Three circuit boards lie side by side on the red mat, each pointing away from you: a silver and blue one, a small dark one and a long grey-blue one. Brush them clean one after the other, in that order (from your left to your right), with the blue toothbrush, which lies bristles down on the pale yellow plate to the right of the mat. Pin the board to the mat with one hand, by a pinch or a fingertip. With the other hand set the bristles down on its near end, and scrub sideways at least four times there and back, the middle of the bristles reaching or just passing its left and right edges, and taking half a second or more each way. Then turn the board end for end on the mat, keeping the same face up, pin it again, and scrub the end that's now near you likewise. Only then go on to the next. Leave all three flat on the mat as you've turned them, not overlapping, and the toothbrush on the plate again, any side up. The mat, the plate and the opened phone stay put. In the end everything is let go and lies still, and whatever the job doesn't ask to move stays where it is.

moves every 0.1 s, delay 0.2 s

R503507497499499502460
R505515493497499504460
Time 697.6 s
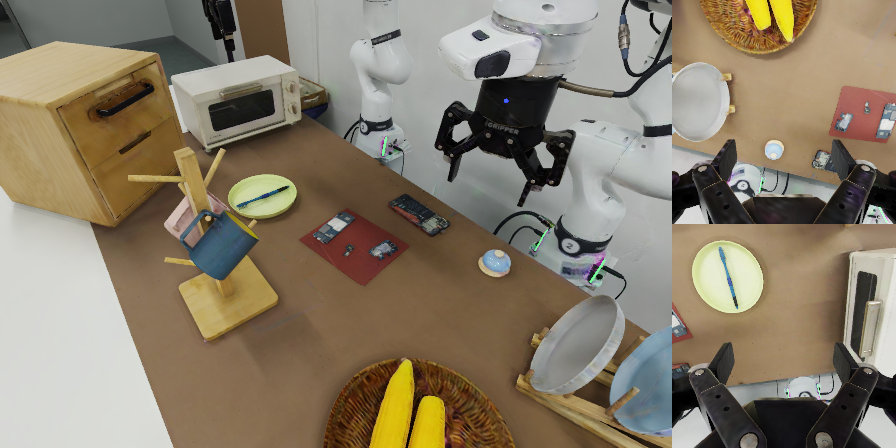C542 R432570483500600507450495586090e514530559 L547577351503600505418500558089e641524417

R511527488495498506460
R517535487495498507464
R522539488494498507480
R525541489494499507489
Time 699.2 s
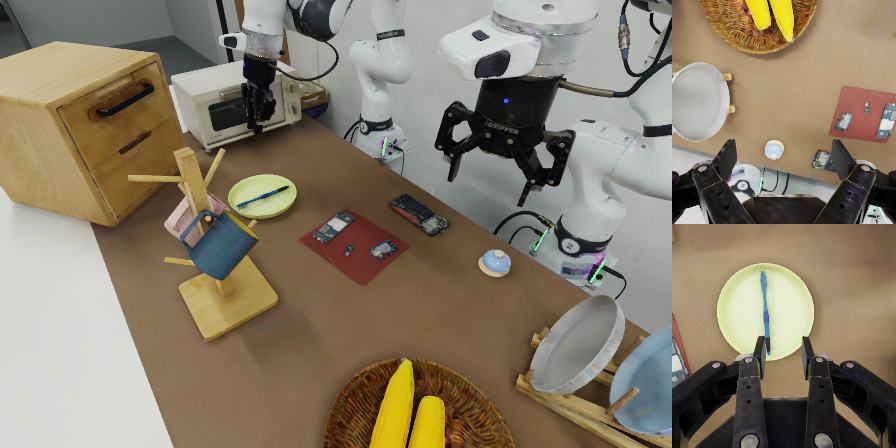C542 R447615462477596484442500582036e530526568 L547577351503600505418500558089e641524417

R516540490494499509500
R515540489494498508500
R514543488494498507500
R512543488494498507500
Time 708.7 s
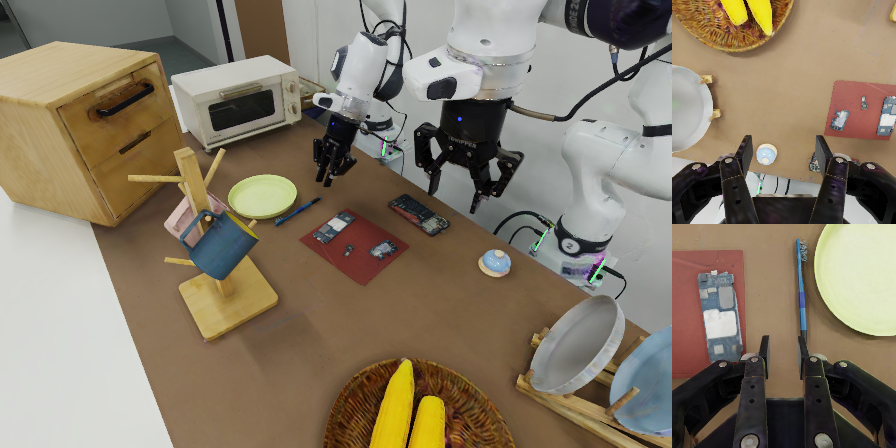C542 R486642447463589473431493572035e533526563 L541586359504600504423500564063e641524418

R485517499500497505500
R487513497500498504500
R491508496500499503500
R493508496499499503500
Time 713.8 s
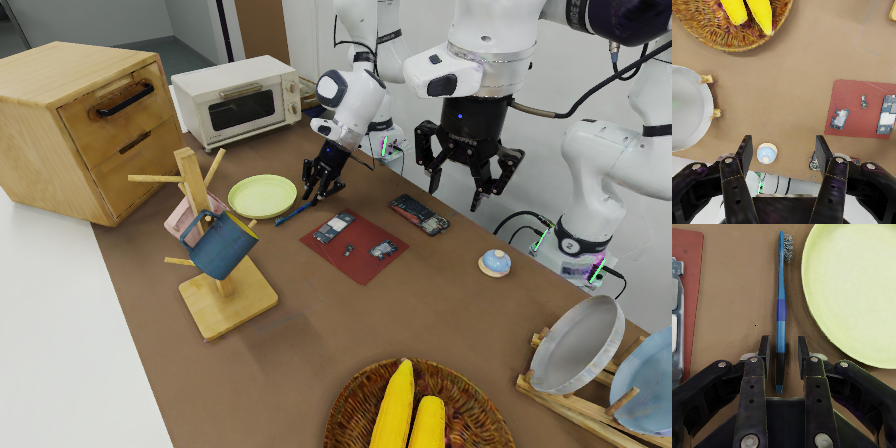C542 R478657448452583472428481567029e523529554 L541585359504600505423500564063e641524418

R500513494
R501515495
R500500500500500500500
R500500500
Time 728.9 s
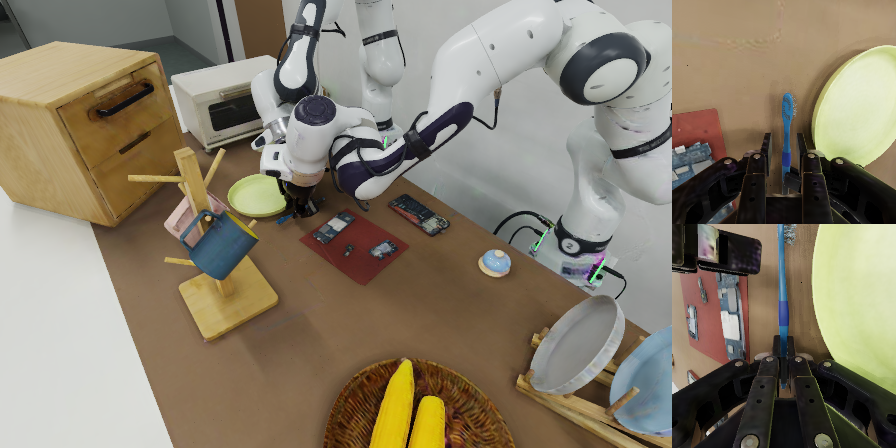C542 R480656445534574442445566552008e508532556 L471649431479592534436461566027e595546409

hold
L499505501
L498508502
L497511504
L495512505
L492513506
L490514506
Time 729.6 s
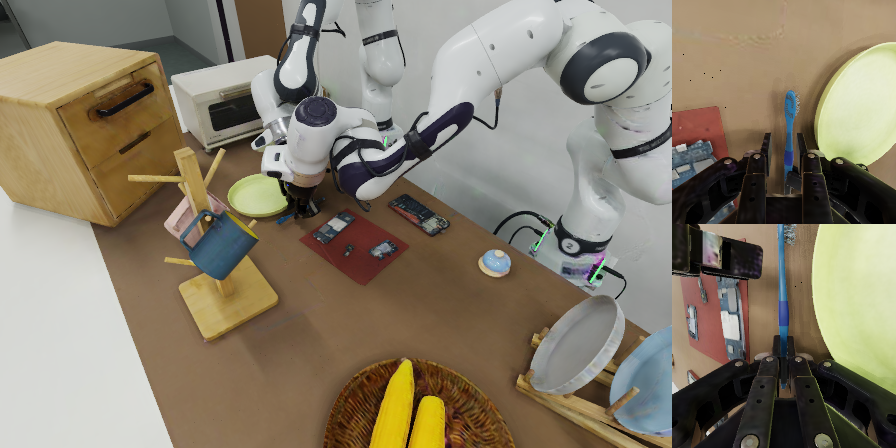C542 R480656445534574442445566552008e508532556 L472651431480592534436462566027e595546409

L489514505
L488513504
L487512504
L486510503500499502486
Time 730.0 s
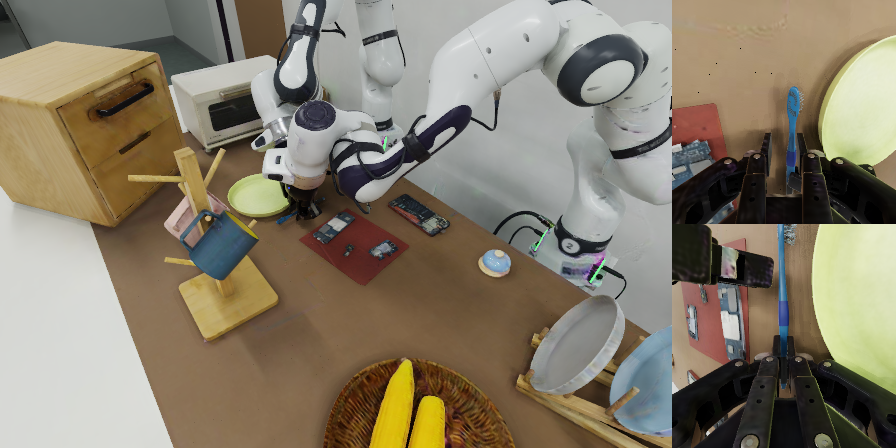C542 R480656445534574442445566552008e508532556 L473653432481592534436462567027e595547409

L486508502500499502486
L486506502499499503487
L485505501
L486505501
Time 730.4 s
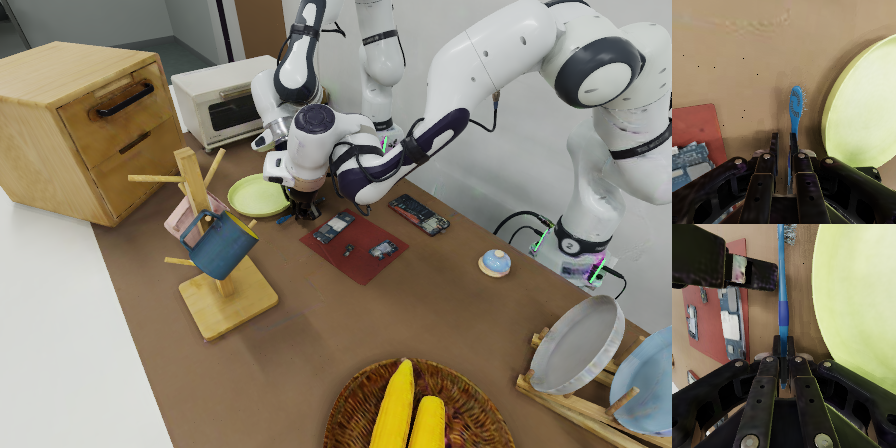C542 R480656445534574442445566552008e508532556 L473654433482592535436462567013e594548409

L486505501
L488506501
L490505501
R503499499 L493505500
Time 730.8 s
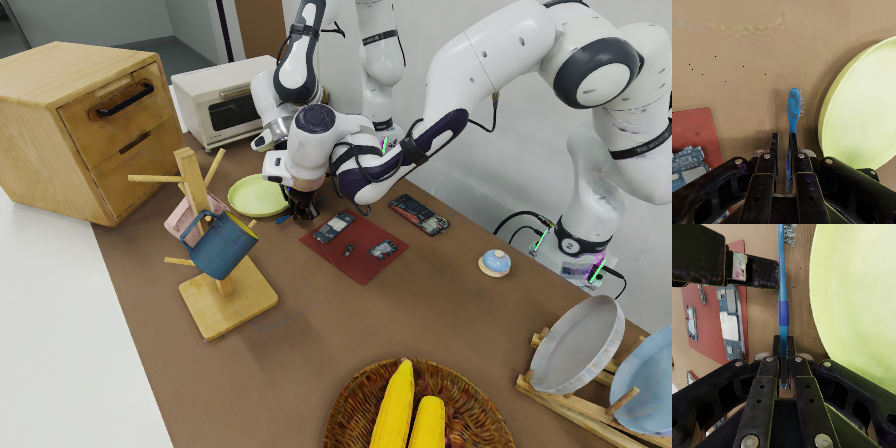C542 R479656445533574442445565552008e508532556 L471654433480592534436461566013e594548409

R504499498 L495505500
R504499498 L497505500500500500488
R504499498 L497505500500500500488
R504499498 L497505500500500500488
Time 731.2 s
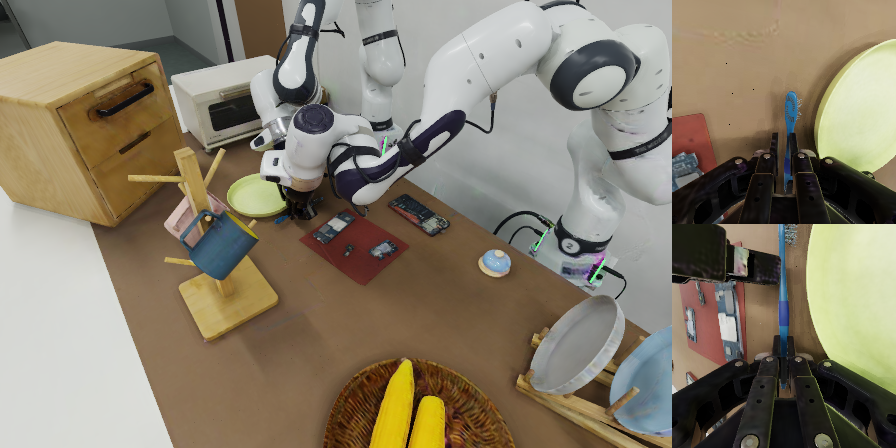C542 R479656445533574442445565552008e508532556 L470654433479592534436461566012e593549410

R502499499 L499506499
L499506499
L499506499
L499506499
L499506499
L499505500
L499505500
L499505500
L499505500
L499505500
L499505500
L499505500
L499505500
L499505500
L499505500
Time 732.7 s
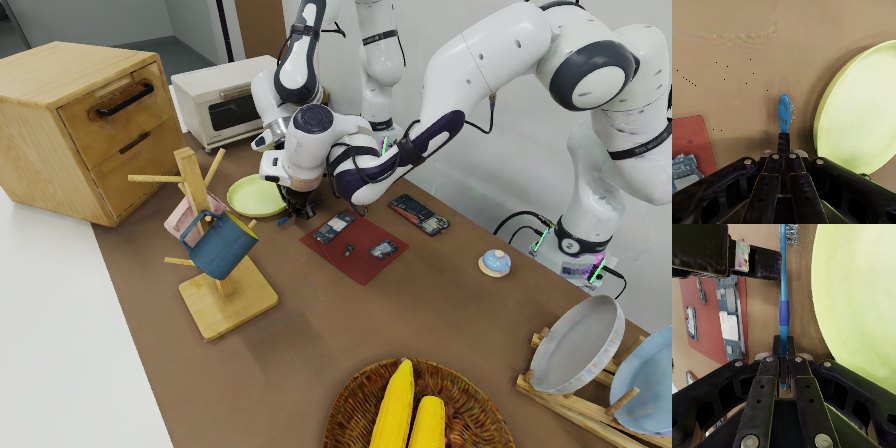C542 R480656445534574442445565552008e508532556 L469654433479592534436461566000e593549410

L500502499
L501498497
L501498497500500499521
L501499498500500499521
L502499499500500499520
R496500501 L503500500500500499507
R495501502 L503501500
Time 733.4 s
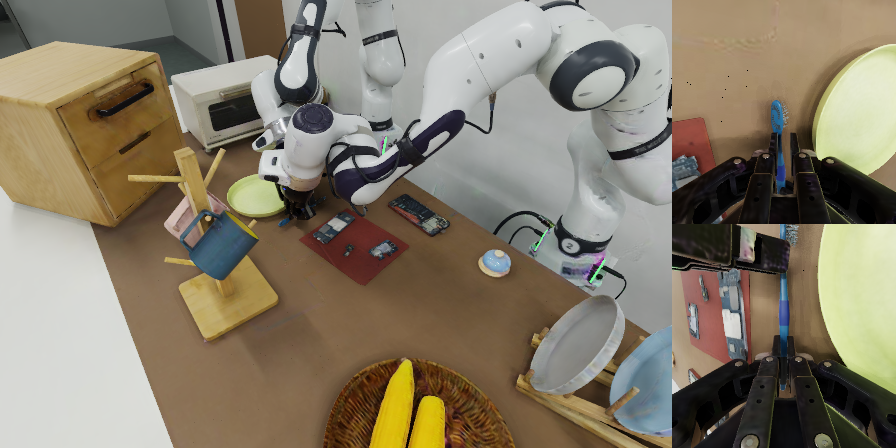C542 R481656444535574442445566551008e508532556 L469654433478591534436460566022e593549409

R495501502 L503501500
R495501502 L503501500
R495501502 L503501500
R495501502 L503501500
R496501502 L503500500
R498502502 L503499500
R499504504 L502499501
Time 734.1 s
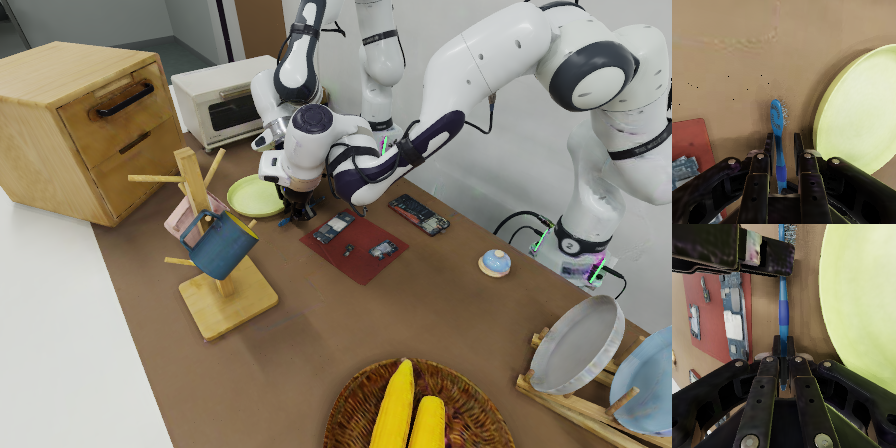C542 R480655444534574442445566551008e508532556 L469654433478592534436460566022e593549409

R500504504 L501501501
R500504504 L501502502
R502504503 L500504502
R502503502 L500503502
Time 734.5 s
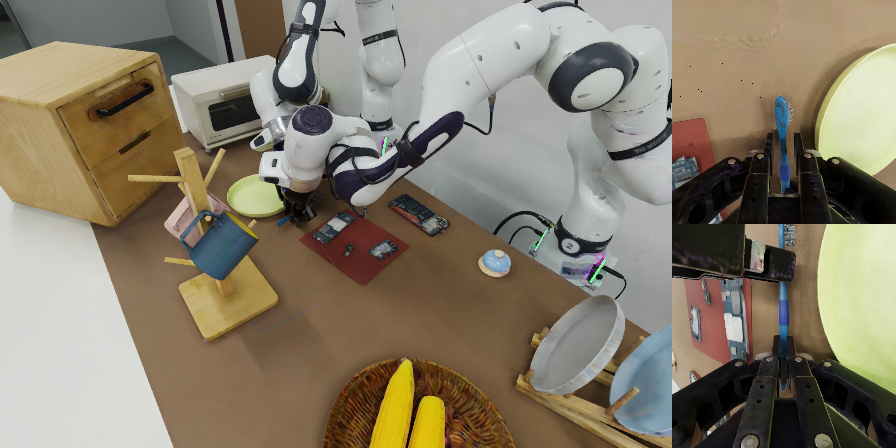C542 R479655444534574442445566551008e508532557 L469655433479592534436461566022e592549409

R502502501
hold
L499498501
L499498501
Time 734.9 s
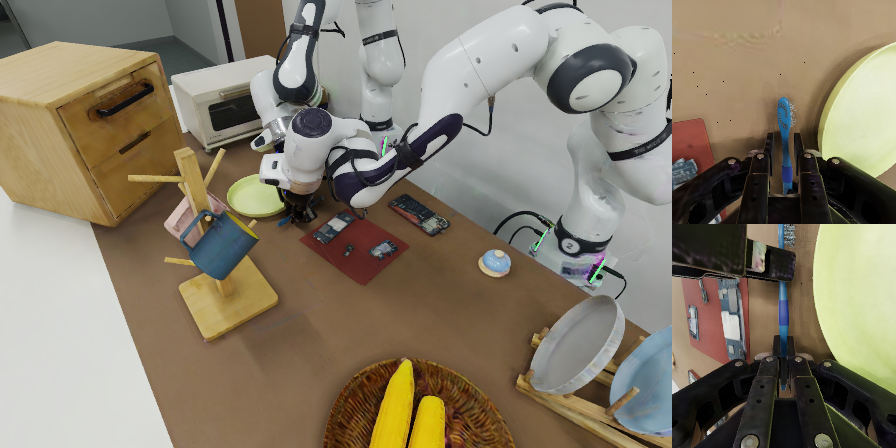C542 R480656445534574442445566552008e508532557 L469656433480592534436461566022e592550409

L499498500
L499498500
L499498499
L499498499
L499498499
L499498500
L499498500
L499499500
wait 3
L501501500
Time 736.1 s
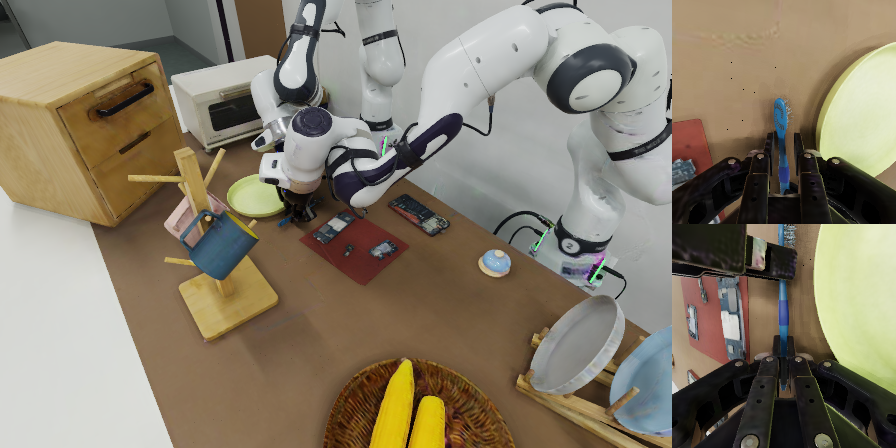C542 R480656445534574442445566552008e508532556 L469656433479592534436461566022e592550409

L501502499
L501502499500500500494
L501502500500500500494
L501502500500500500494
L501502500
L501502500
L501502500
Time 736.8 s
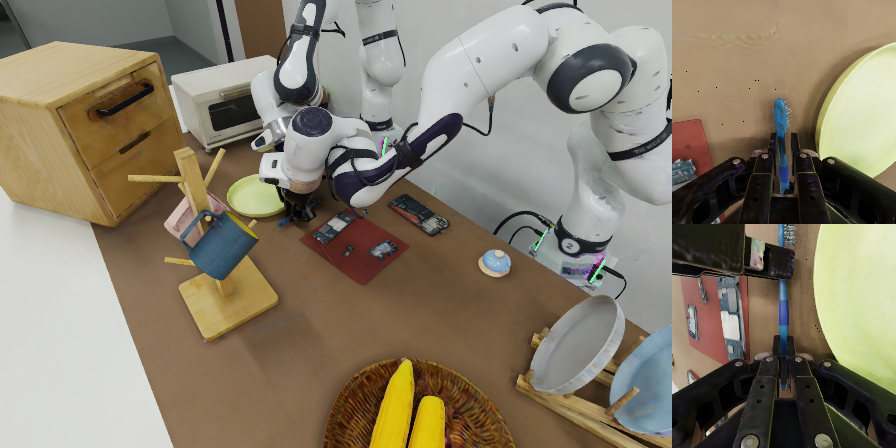C542 R480656445534574442445566552008e508532556 L469656433479592534436461566016e592550409

L501502500
L501502500
L501502500
hold
L501501500500500500485
L500500500500500500485
L500500500500500500486
L500500500500501500493
L500500499500501500493
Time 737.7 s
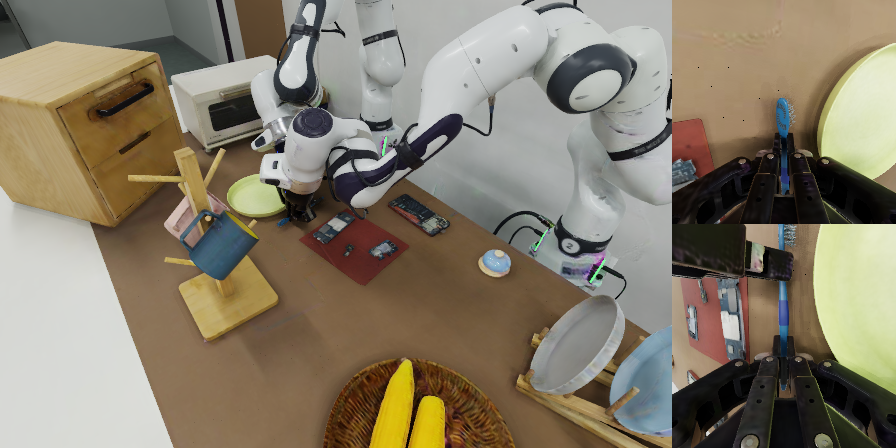C542 R480656445534574442445565552008e508532556 L469656433479592534436461566008e592550409

L500500499500501500493
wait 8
R500500500500500500514 L500498500
R500500500500500500510 L500497500
R498496503500500500512 L500497500
R496493506 L501497500
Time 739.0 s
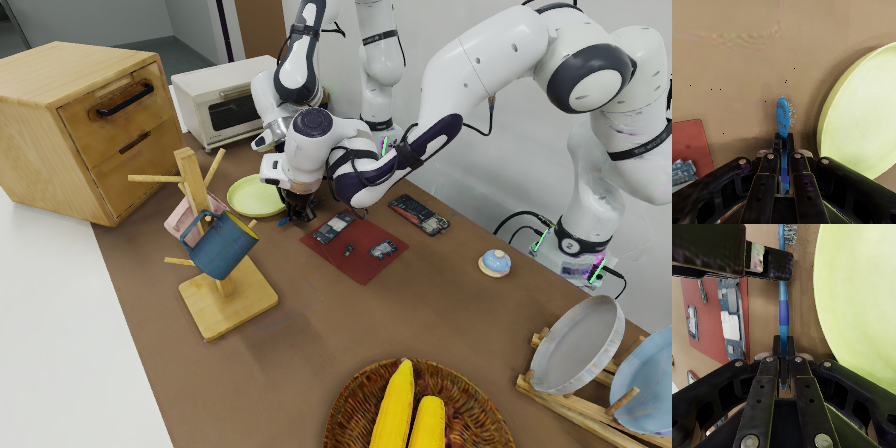C542 R480656445534574442445565552013e508532556 L469656433479592534436461566008e592550409

R497493508503500502517 L501497500
R500494509506500504516 L501497501
R503495513510501509515 L501497500498499496493
R506495515513502513500 L501497500496499494493
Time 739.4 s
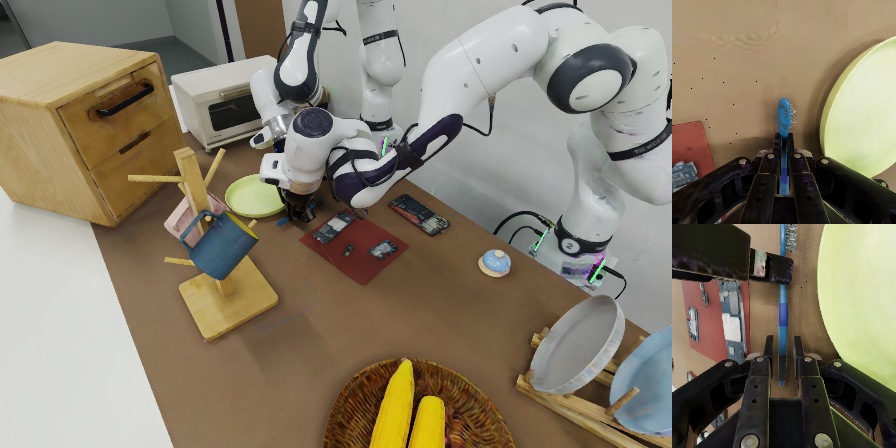C542 R478654445532576443443563553033e511531557 L469656433479592534437461567007e592550409

R507494516514503517500 L499497500491498490493
R508493517514504519500 L497498501488498487493
R508492517513505520500 L495499502485497485493
R507492517513505521500 L492502502484497484493
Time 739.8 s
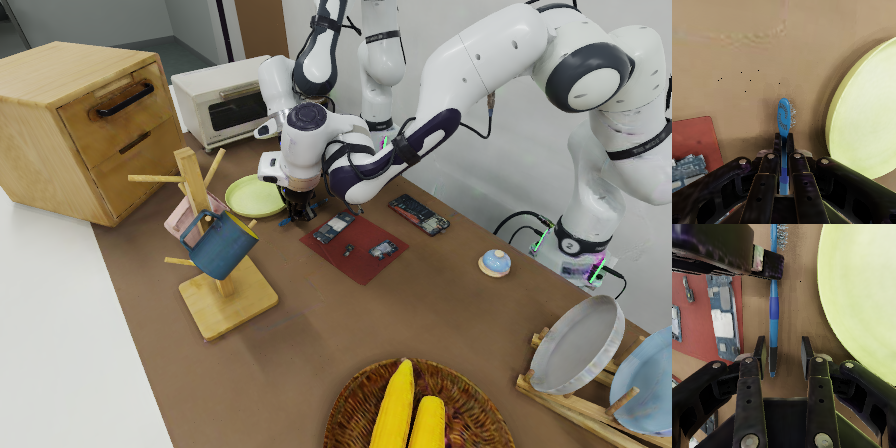C542 R479652448520586453436548560035e519529558 L471655432487595528435471570007e591551411

R506492515512505522500 L490505501484497484493
R506492512511505523500 L488507500484498484493
R505495509507504516500 L487508500488497489493
R504496506505503515500 L486508500489497491493
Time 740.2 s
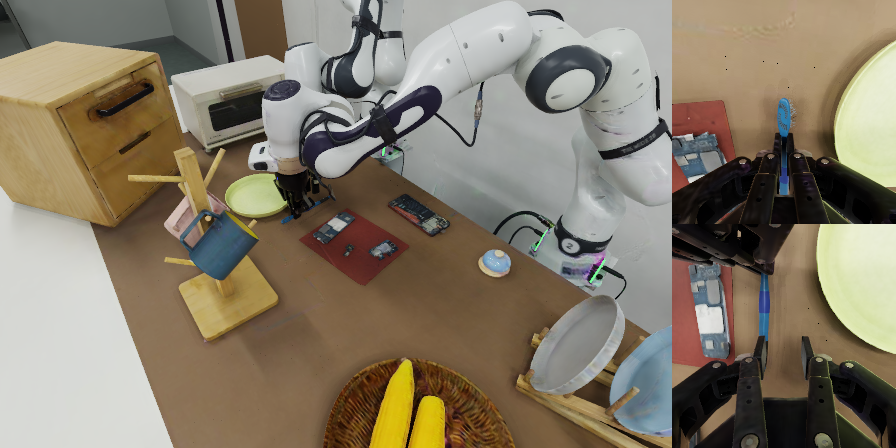C542 R481649450498593464430525568035e530527560 L473654432504599512432494573007e586556417

R500497505505503515500 L487507500490497491493
R498498503505502515500 L489506499490498491493
R499498500502502515500 L488505501489498491493
R499498498499502516500 L488506502489498491493
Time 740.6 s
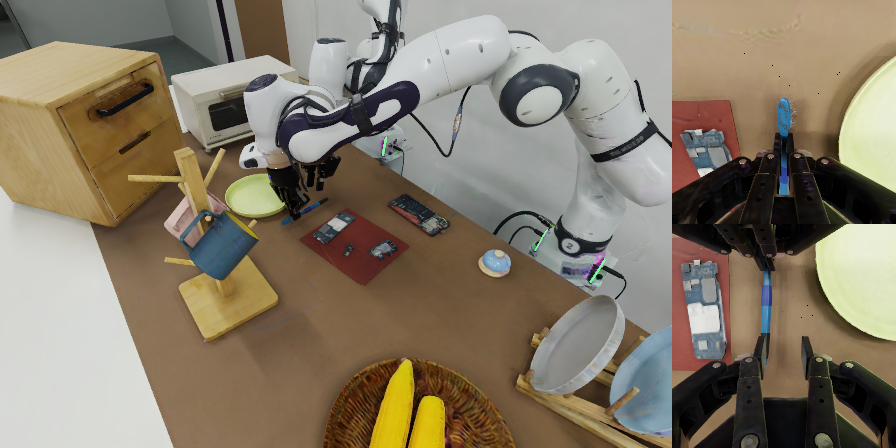C542 R483647450484593468429511570035e536527561 L472655431513599503432507573007e581563421

R499499498496502514500 L487506503492498494493
R498500500495502511500 L487507504495498498493
R497501502496502507500 L488508503497498500493
R496501503498501505500 L491505501
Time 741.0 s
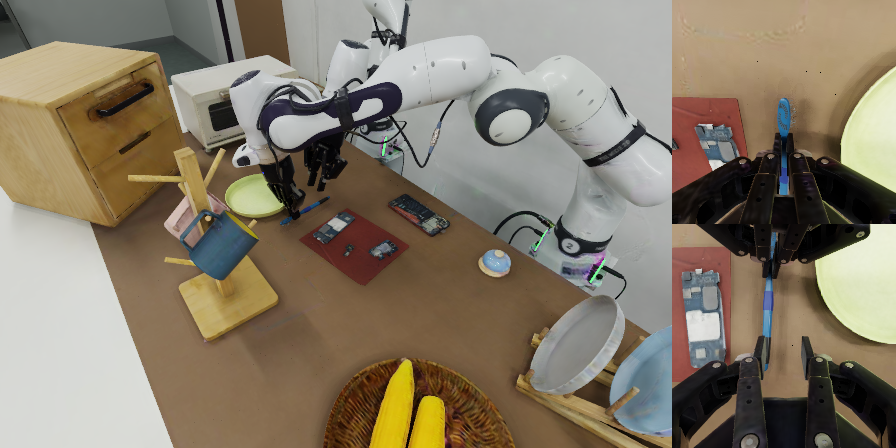C542 R483645448470590467429502571035e541527560 L472654431523597494434520572007e575574424

R497501502 L493503501
R498501500 L494502502
R498501499 L495502503
R498501499 L496502502
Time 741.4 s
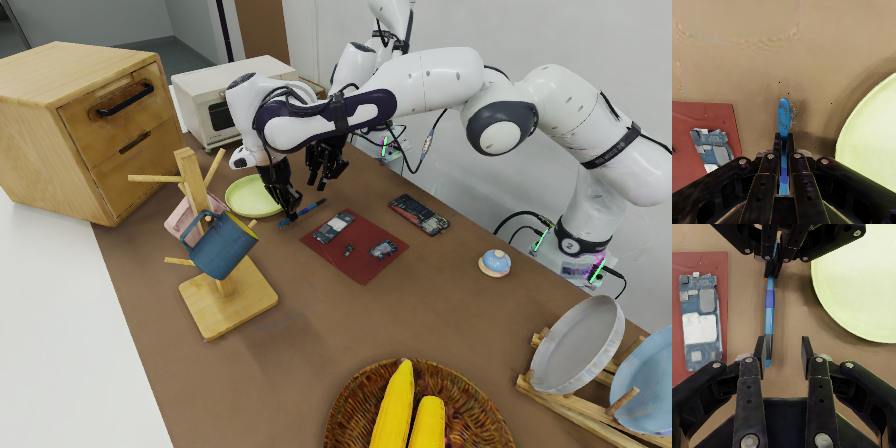C542 R483645449465587466430500571035e545528559 L470656431523597493433521571007e573580426

L498501501
hold
hold
L501498499
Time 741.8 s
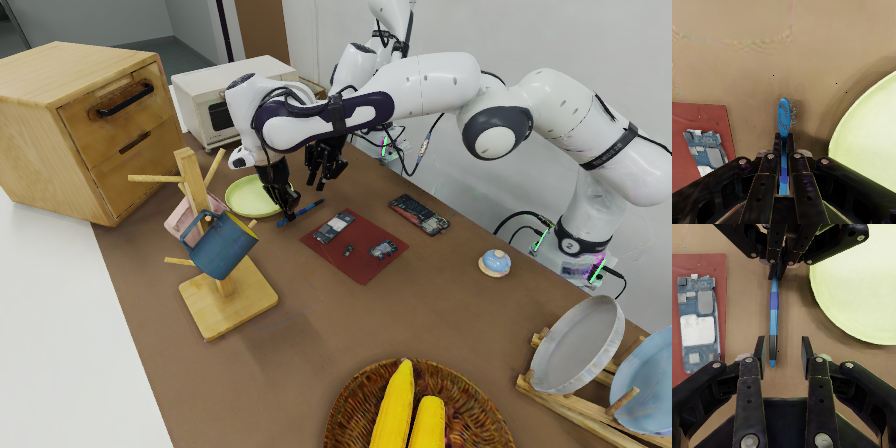C542 R482646449464587466430500572035e545528559 L469656432522597492432521571007e573583426

L502499499
L502499500
hold
hold
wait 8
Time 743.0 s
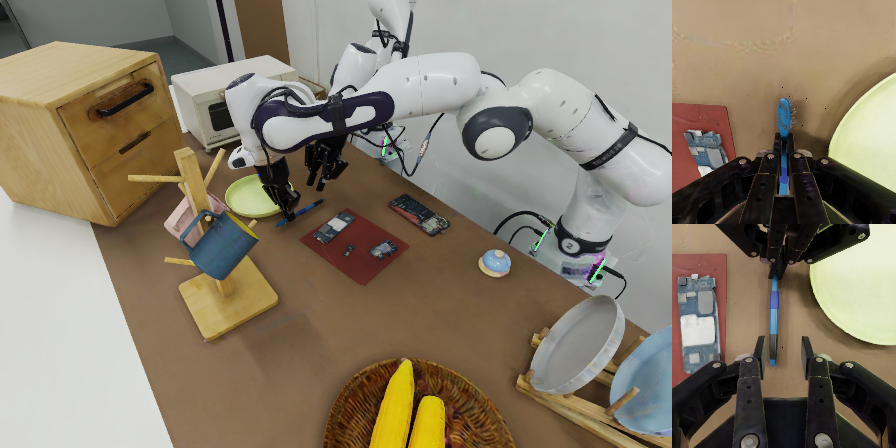C542 R482646449464587466430500571035e545528559 L469656432523597492432521570007e573582426

hold
hold
hold
L498501501
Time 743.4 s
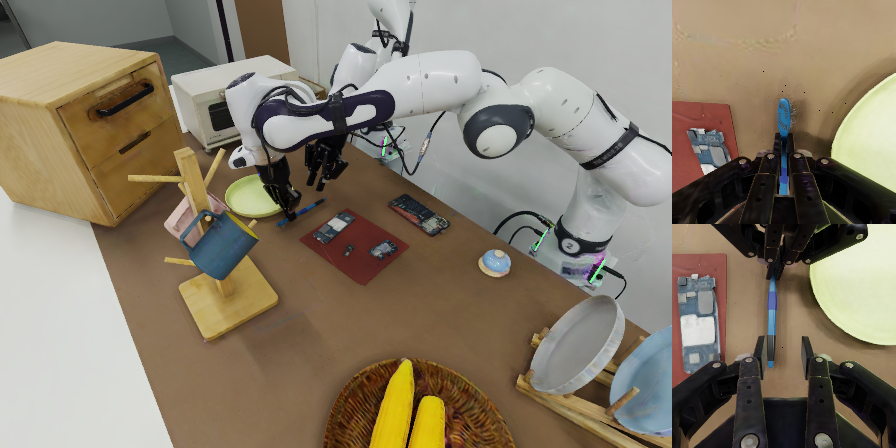C542 R482646449464587466430500571035e545528559 L470656431523597492432522570007e573582426

L498501501
L498502501
L498504501
L498505501
L498505501
L498505500
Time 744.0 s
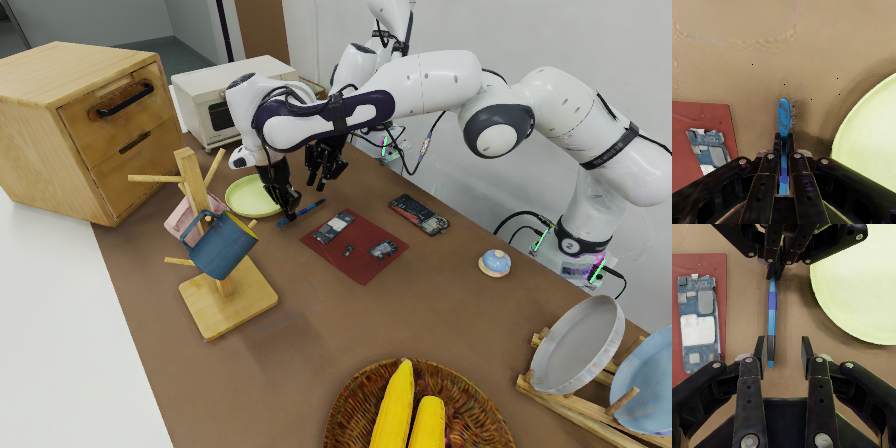C542 R482646449465587466430500571035e545528559 L470656432523597492433522571007e573581426

L498506500
L498506500
L498507501
L498508501
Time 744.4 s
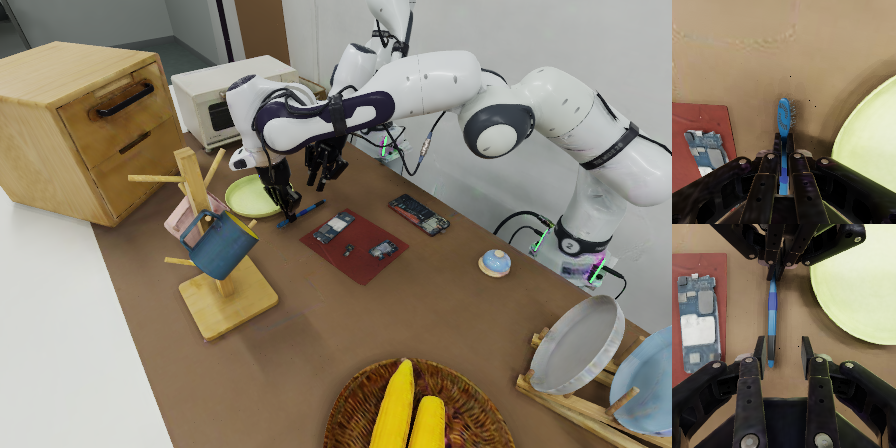C542 R482646449465587466430500571035e545528559 L470657431523597492433522571007e573581426

L498509501
L498511501
L500500500
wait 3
L500500500500500500515
L500499500500500500515
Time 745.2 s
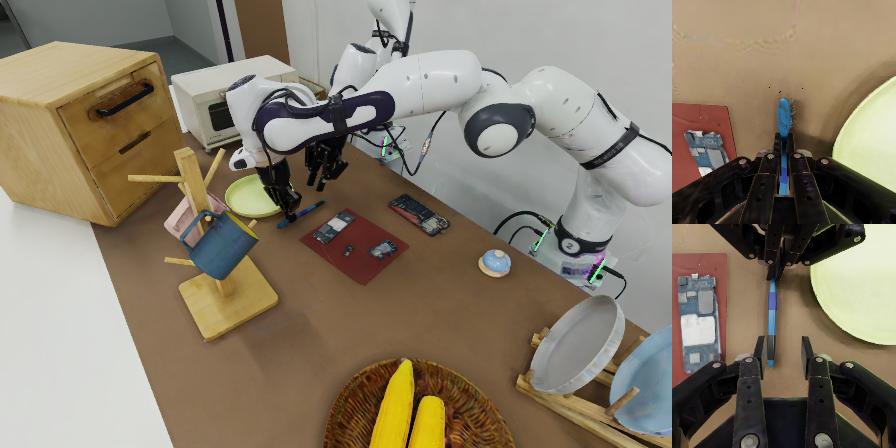C542 R482646449465587465430500571035e545528559 L470657431523597492432522571007e573581426

L500499500500500500515
L500499500500500500505
hold
hold
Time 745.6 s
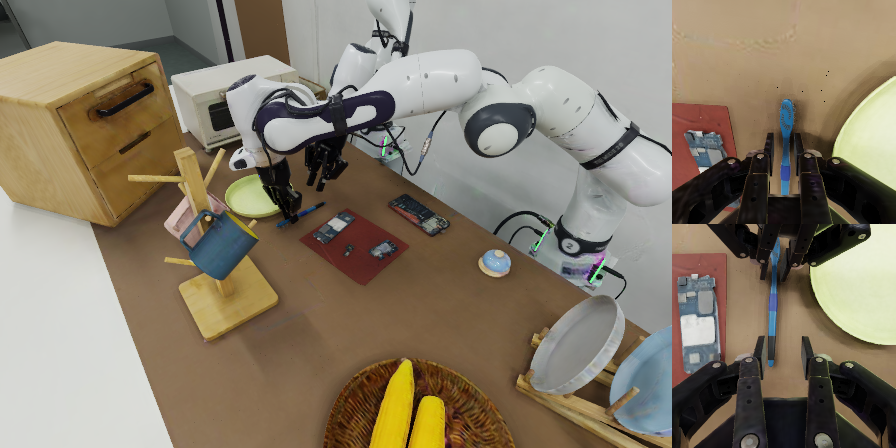C542 R482646449465587466430500571035e545528559 L470657431523597492432521571022e573581426

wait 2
L498491501
L496483502
L497475501500501501528
L498472500501501501528
L508462493501503502527
L517452485502504503514
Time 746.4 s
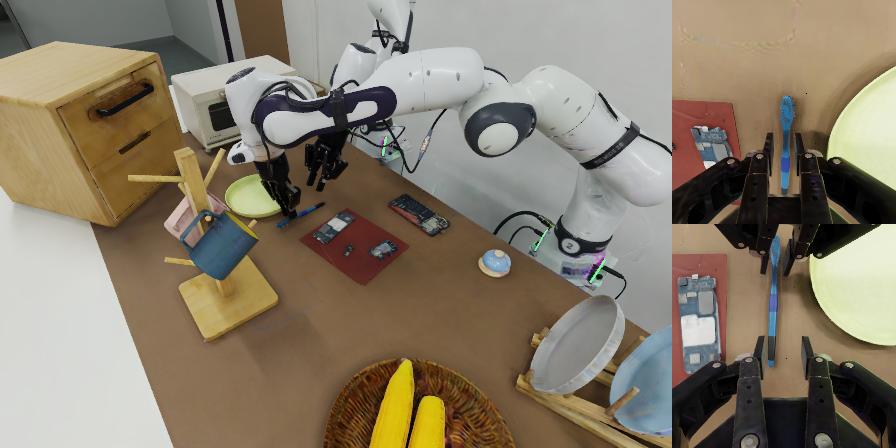C542 R482646449465587465430500571035e545528559 L468652432521598492432520571036e574578425

L530449474502505504500
L541450466503505504500
L548460465503505503500
L553473467503505502500
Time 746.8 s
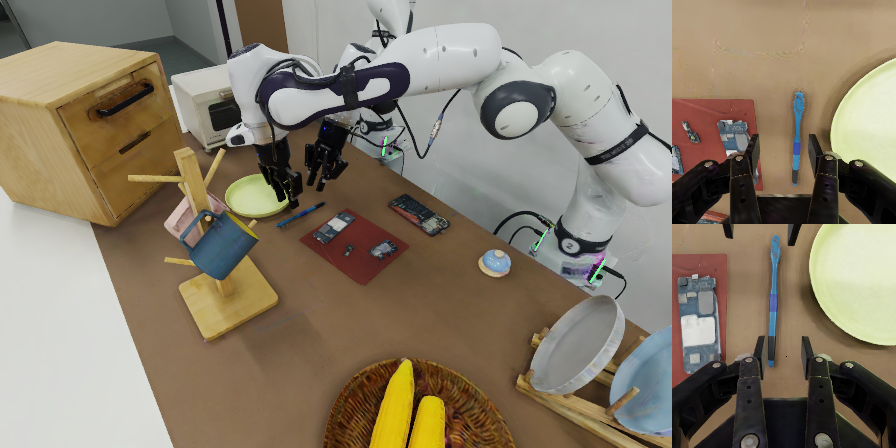C542 R482646449465587465430500571035e545528559 L470637426514599493433515573050e581565423

L550485473503504502500
L547489475504504502500
L544489475504504503500
L540488475504504504500
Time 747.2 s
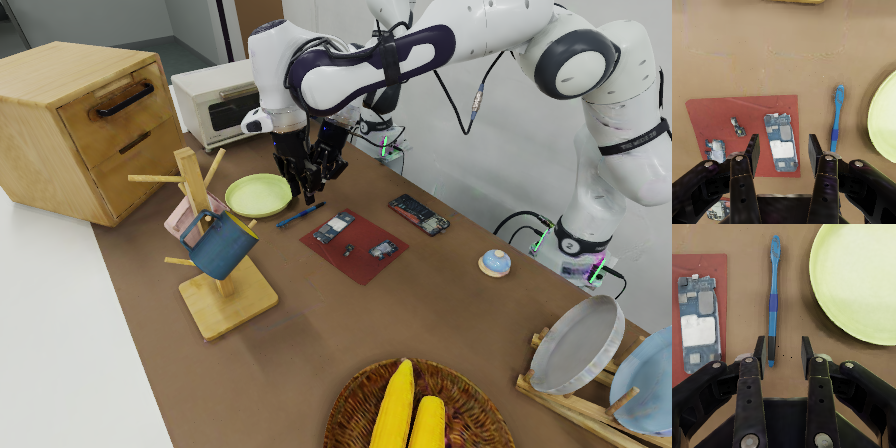C542 R482646449465587465430500571035e545528559 L483629415512599493435513575050e594547418

L538487473504504505500
L538486472504503505500
L536487473504503505500
L535487472504503505500
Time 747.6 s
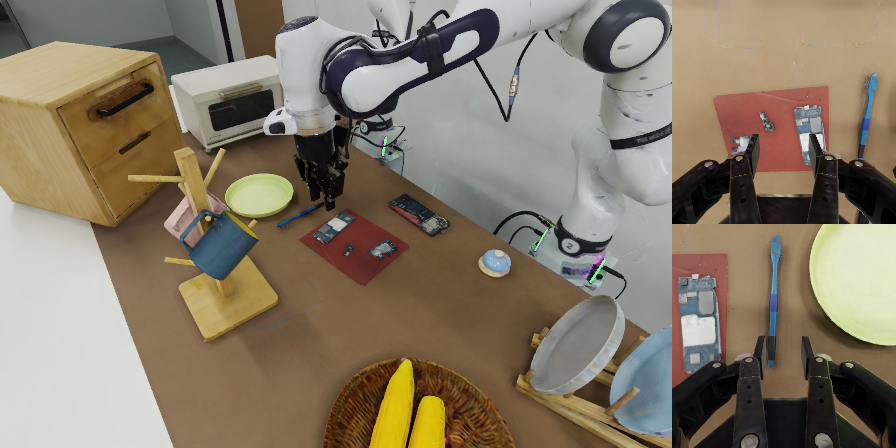C542 R482646449465587465430500571035e545528559 L494625406509599495437509577050e606537416

L535488471504504505500
L532489472504504505500
L532489472504503505500
L530489472504503505500
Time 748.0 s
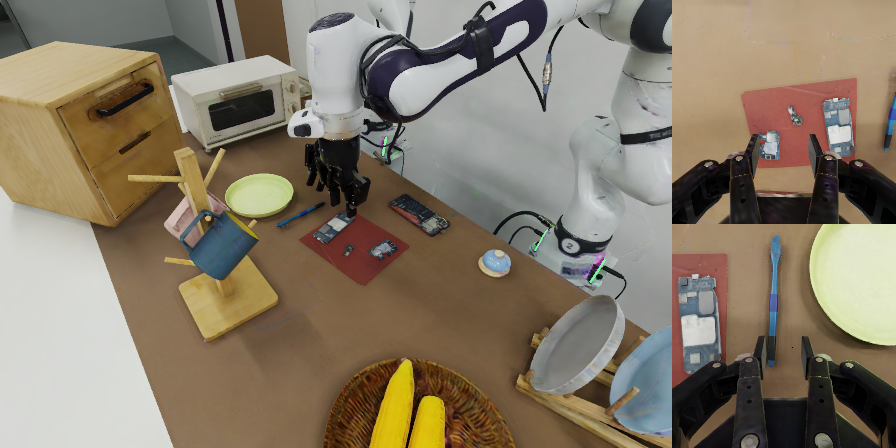C542 R482646449465587465430500571035e545528559 L505622397506600496439506579050e617531416

L527489475503502505500
L519491481503502505500
L515492485503501504500
L511493488503501503500
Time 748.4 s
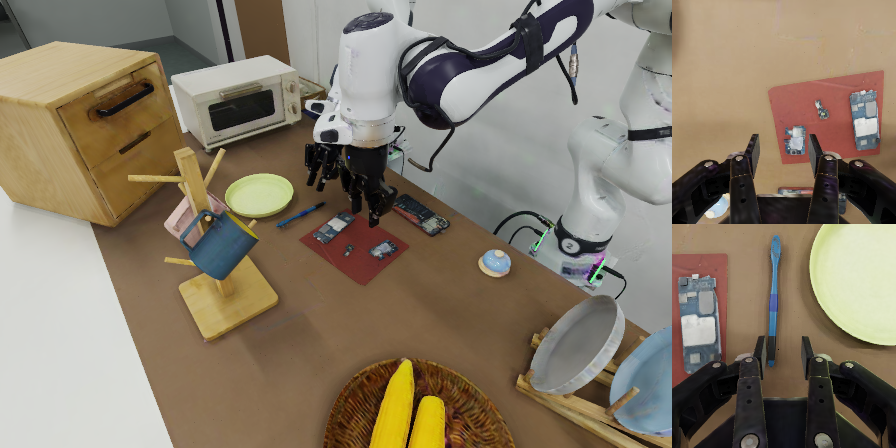C542 R482646449465587465430500571035e545528559 L513621389503600497440504580050e626528416

L508493489503501503500
L505493490502501503500
L503493491502501503500
L501493492502501502500
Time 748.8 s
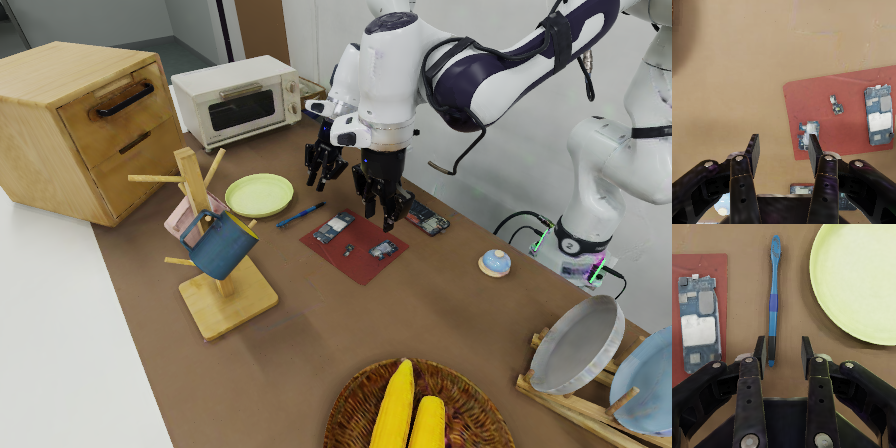C542 R482646449465587465430500571035e545528559 L519620385503600498441503580050e631526417

L500493492503501502500
L499493492503501502500
L500493492503501502500
L498494494503501502500
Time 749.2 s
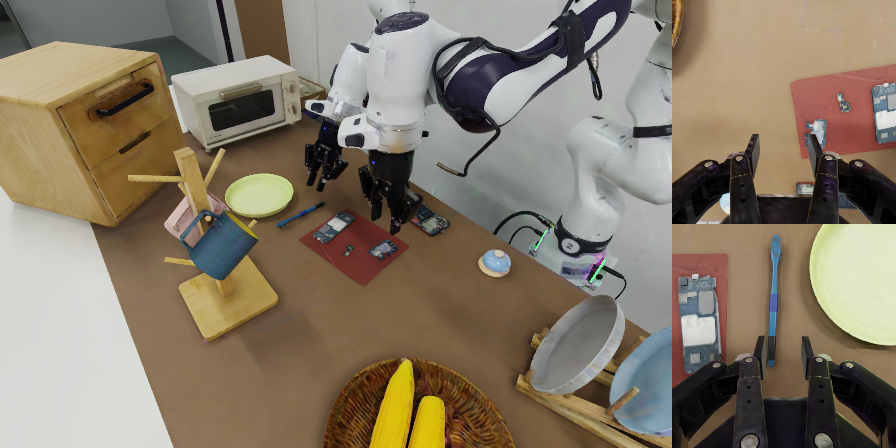C542 R482646449465587465430500571035e545528559 L522619383502600498441503580050e633526417

L496494497502501502500
L495494499502501502500
L493494499502501502500
L493494499502501502500
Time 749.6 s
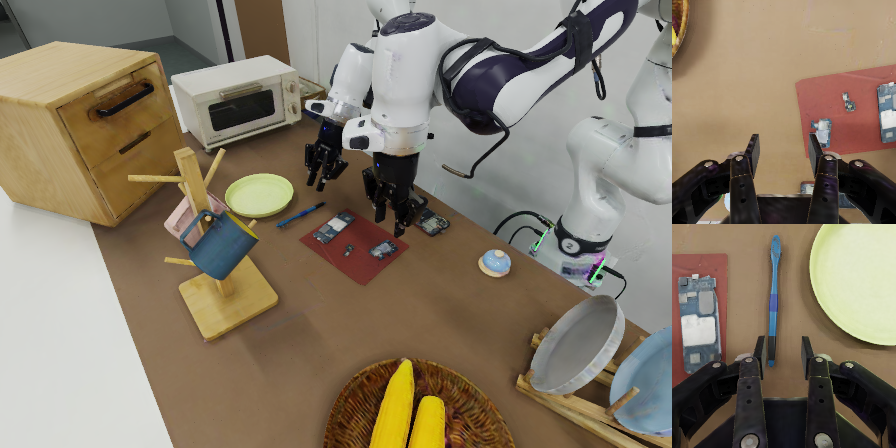C542 R482646449465587465430500571035e545528559 L523619381502600498441503581050e634525417

L492494499502501502500
L492495499502501502500
L493495499
L494496499
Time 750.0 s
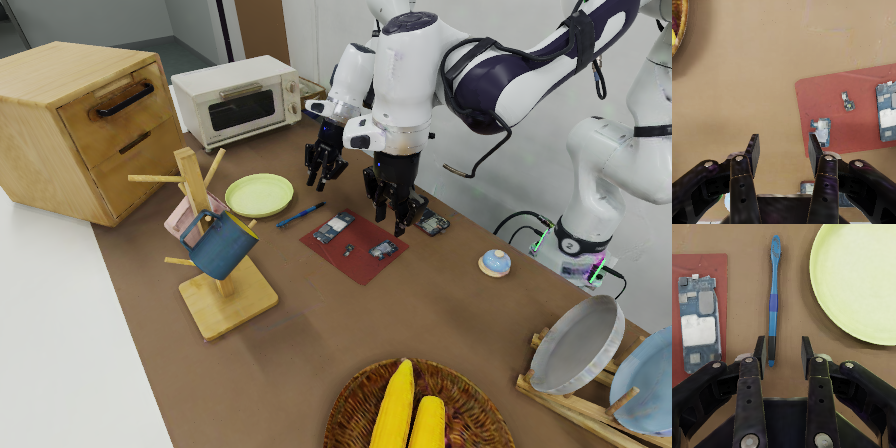C542 R482646449465587465430500571035e545528559 L523619381502600499441502581050e634525417

L495498500
L496500501
L498501501
L499502500
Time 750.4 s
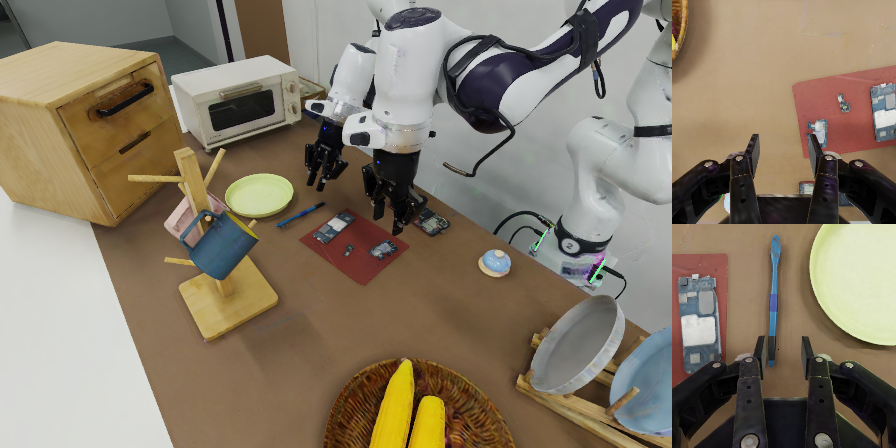C542 R482646449465587465430500571035e545528559 L522617381500600499442500581050e634525417

L499502500
L500502499
hold
hold
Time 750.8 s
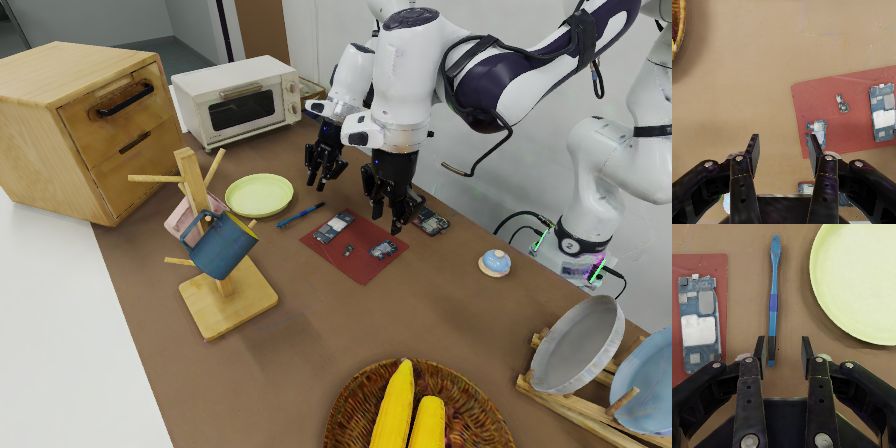C542 R482646449465587465430500571035e545528559 L521618381500600500442500581050e634525417

hold
hold
hold
hold
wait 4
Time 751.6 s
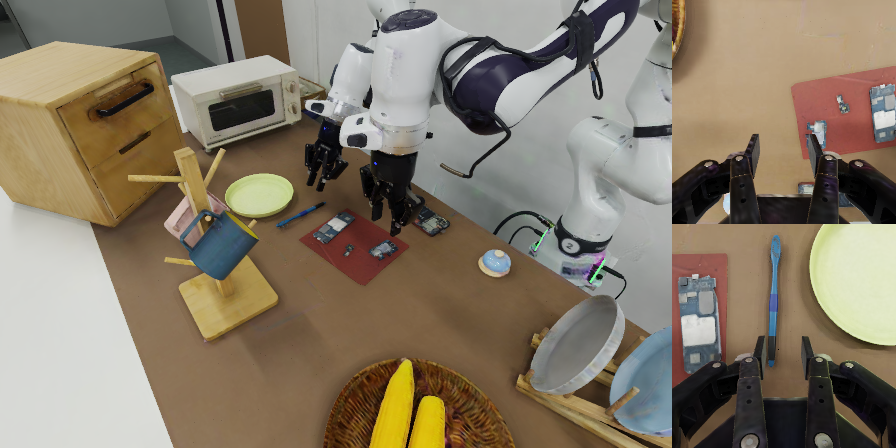C542 R482646449465587465430500571035e545528559 L521618381500600500442500581050e633526417

hold
R501499499e498500501
R502496496499500499500e495499503
R505492492498501499500e490498506
R507489488497501498500e484497507
R508489486496502497500e478496508
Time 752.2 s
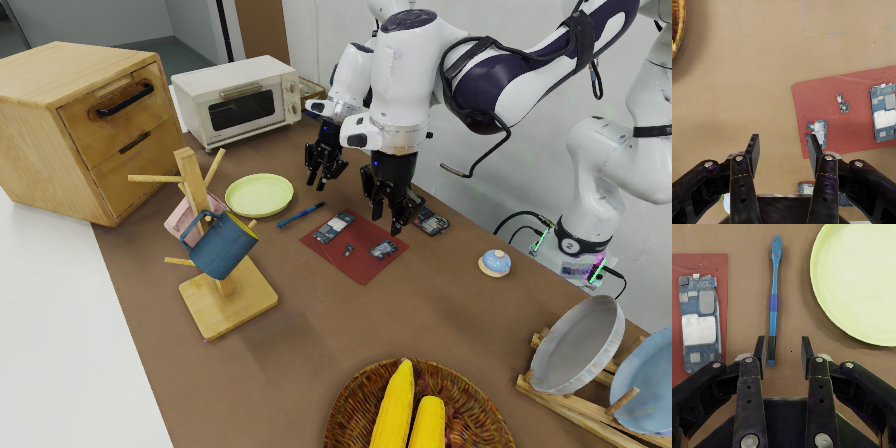C542 R482645449465587465429500571035e544528560 L521618381501600500442501581050e633526417

R508492485496503496500e473497506
R507497485496503496500e469498503
R505504486497504497500e467500498
R502511488498504498500e466501493
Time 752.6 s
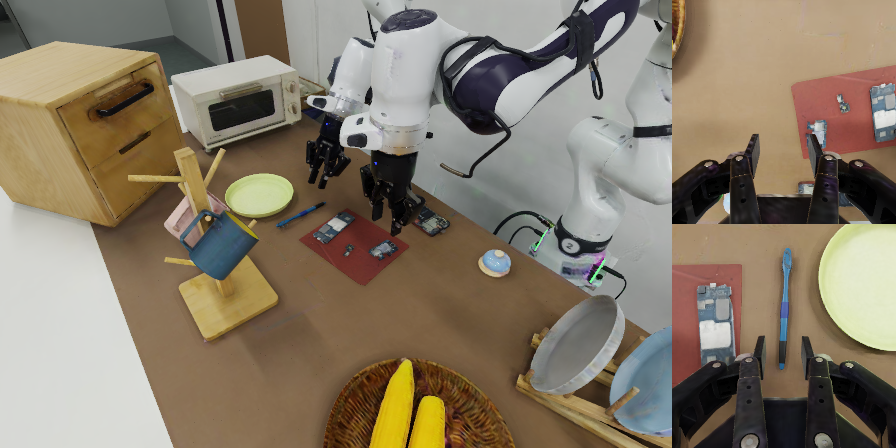C542 R484641445465586462429502571035e538527562 L521618381501600500442501581050e633526417

R500517490499505499500e468503488
R497520492500505500500e472505485
R496521493500504501500e476505483
R495520493500504501500e481506483
